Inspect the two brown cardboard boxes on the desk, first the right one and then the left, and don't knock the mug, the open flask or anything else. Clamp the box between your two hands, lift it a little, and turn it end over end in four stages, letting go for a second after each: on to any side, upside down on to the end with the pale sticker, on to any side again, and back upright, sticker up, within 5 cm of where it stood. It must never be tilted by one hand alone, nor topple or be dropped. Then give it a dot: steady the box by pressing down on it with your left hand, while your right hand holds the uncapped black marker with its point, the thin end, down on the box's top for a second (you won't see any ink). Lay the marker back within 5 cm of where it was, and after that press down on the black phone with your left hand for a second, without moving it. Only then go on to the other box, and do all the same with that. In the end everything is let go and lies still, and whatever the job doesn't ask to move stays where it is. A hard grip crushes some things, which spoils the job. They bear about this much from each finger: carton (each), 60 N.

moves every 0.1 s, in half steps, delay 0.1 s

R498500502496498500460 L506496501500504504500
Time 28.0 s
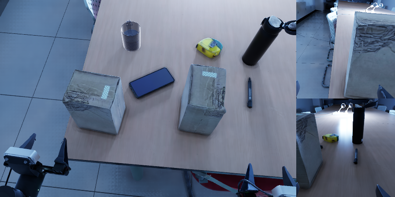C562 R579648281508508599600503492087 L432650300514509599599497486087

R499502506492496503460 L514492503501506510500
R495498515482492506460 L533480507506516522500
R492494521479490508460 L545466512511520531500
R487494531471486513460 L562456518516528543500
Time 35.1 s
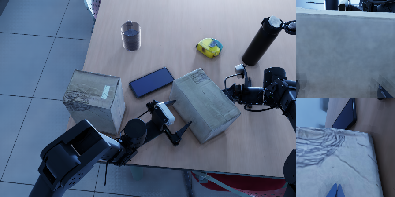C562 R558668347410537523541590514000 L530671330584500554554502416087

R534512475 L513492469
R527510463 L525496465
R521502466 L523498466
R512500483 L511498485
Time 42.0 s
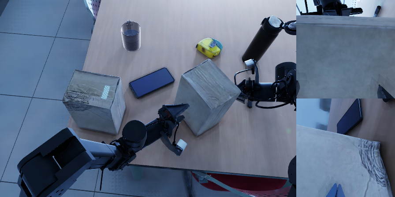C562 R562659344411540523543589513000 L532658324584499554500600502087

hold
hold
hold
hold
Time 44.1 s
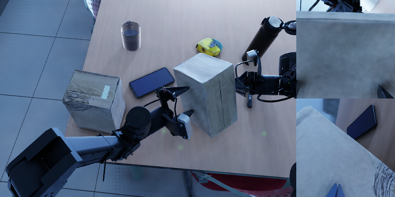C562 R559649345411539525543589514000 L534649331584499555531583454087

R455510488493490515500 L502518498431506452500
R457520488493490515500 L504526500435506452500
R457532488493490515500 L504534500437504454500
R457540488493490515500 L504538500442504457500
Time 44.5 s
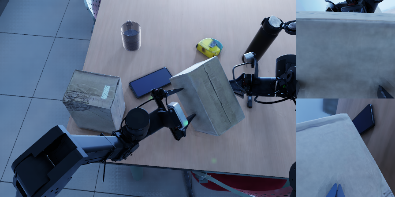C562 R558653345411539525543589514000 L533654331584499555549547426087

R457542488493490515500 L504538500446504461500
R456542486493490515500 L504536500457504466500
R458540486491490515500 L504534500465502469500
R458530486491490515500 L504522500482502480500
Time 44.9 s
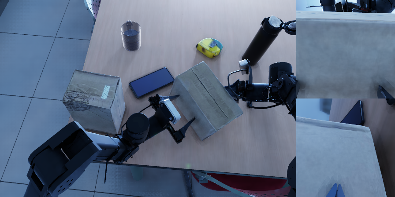C562 R558662345411539525543589514000 L533664331584501554554510416087

R458522486493490515500 L504512502493502489500
R464524485493492511500 L504506502501502492500
R468534485491494507500 L504510502501502494500
R485528493492498503500 L500508498
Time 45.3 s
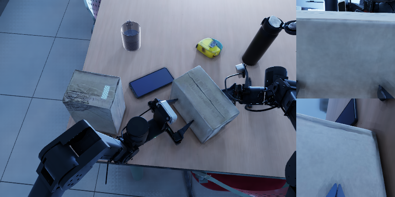C562 R557667346411538525542589515000 L532669331584500554554502416087

R502524504496500496500 L496506496498500498500
R515524511496500496500 L481504488
R528520517496500496500 L468502479
R532512499 L487494473
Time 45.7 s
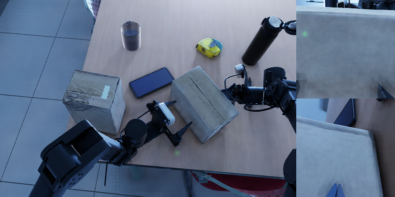C562 R558669347410537524541590515000 L530671330584501554554502416087

R530510473 L513490469
R522510462 L523494466
R517504464 L521496466
R508502479 L508496483
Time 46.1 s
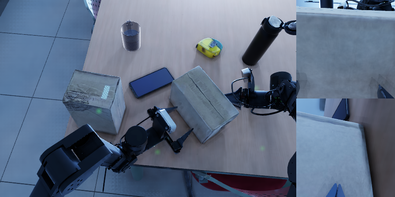C562 R563670343411538524541590513000 L532670324584500554554501416087

R503502492 L501496494
R500504498 L498496502
L496498502
L496498502
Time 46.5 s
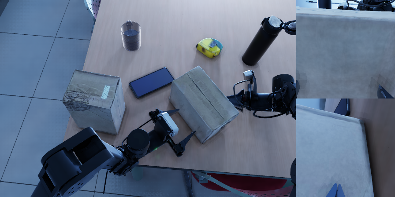C562 R564670341411538524542590514000 L533670322584500554554502416087

L498496502
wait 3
R492504501 L507502505500496500500
R486506503 L517504510500490500500
R480504500 L523504514498492500500
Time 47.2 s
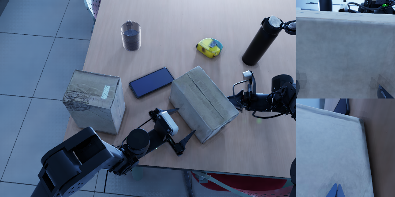C562 R563670341411538524542590513000 L534669323583498555555502417087

R479500494500500498500 L523512512
R475496486494498503500 L513508511498500502500
R466494479489494509500 L509504507
R464472481489494513500 L505490506500498500500
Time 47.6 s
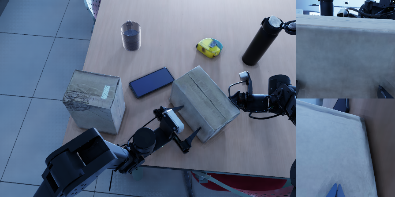C562 R561671340412540524544589514000 L537668325582497557557501418087

R464450485494494517500 L505478506
R464432485494494517500 L503460506489498493500
R462420486496492518500 L501448506479500486500
R462420484494492519500 L499448506464502477500
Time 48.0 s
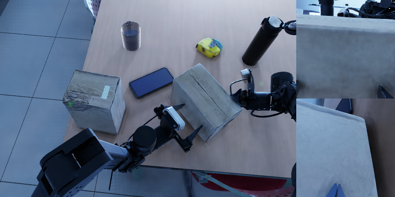C562 R561666340412541524545588513000 L537663325582497557557497418087

R460422484494492519500 L498452504453504472500
R458424486496492518500 L495454507445506467500
R456424486496492518500 L493456507440506464500
R455432488496494518500 L495464507436508460500
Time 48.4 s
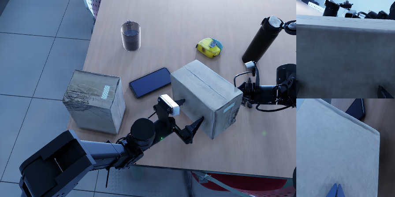C562 R561656341412541524545588513000 L536654326582498557552464423087

R455436488496494518500 L496470504433508456500
R457448492496492518500 L498480504431508456500
R457456492496492518500 L502486502431508456500
R459472492496492518500 L504496502434506458500
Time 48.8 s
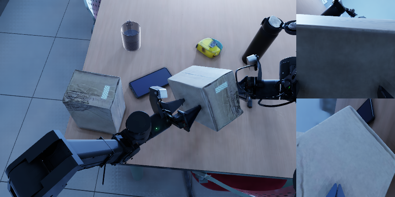C562 R559650341412541524545588513000 L534649328583499556535424445087

R459486494496492518500 L504506502436506458500
R459494494496492518500 L506512501442506461500
R459504496496492518500 L506518501446506463500
R459512494496492518500 L508524499457506470500
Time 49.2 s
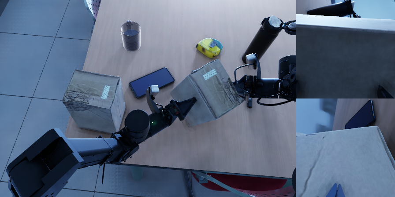C562 R559650342412541524545588513000 L533652329583500556514403479087

R459516494496490517500 L508524499465506473500
R461512492496490517500 L508520497480506482500
R461510488496490517500 L510516495493506491500
R465516487495492515500 L509514493500504496500
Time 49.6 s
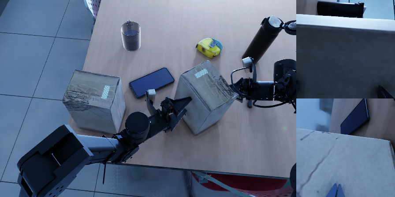C562 R558656343412541524544589513000 L533658330583501555501400499087

R471528489493494511500 L509518493
R488526497494498505500 L507516491
R503526506496502496500 L503518490498504502500
R517524512493500495500 L488516481496504504500
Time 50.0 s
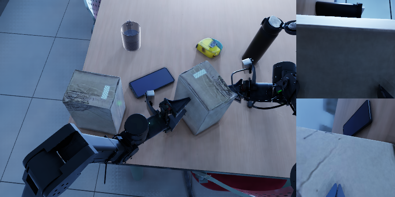C562 R558657343410537525541590516000 L532659330583498556498400498087

R530518519493500495500 L475514470496504504500
R523508512 L482502480
R515504505 L493492493
R504506502
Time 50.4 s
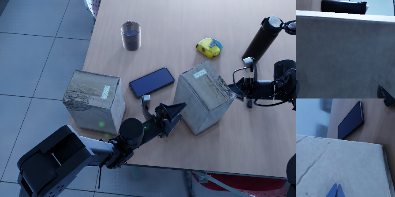C562 R561659346411539524543589513000 L529661327584500555500400500087

R500508502
R500508502
R500508502
R500506502
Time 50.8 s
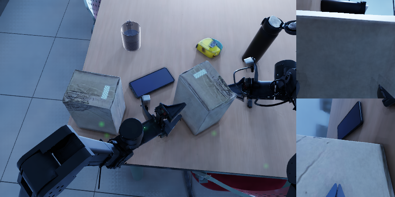C562 R561659346411539524543589513000 L529661326584500555500400500087

hold
hold
hold
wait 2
R506502501500502498535 L497488506505500508460
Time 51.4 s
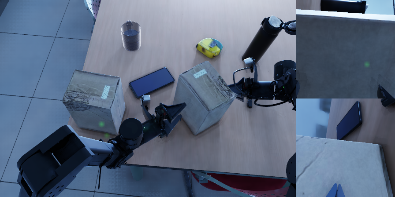C562 R561660346411539524543589513000 L529661326584500554500400500087

R510502501499502494535 L491476511509498513460
R522508504500506484526 L482454520521492528460
R533510505500510478507 L477444528530486539460
R545512506499514470500 L476434541544482556460
